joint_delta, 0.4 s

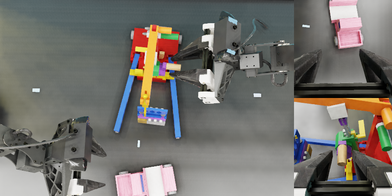R joints -17 -4 52 -39 -26 27, 103 -52 134, 7 90 -42, 100 -7 0, 30. L joints -19 -5 50 68 7 -90, -105 92 99, -10 -67 -73, -98 -5 18, 56. Camera -149 -10 780, 27 2 -96, 3 -100 -1

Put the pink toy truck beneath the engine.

R500500500500500500501 L417584426572644379501
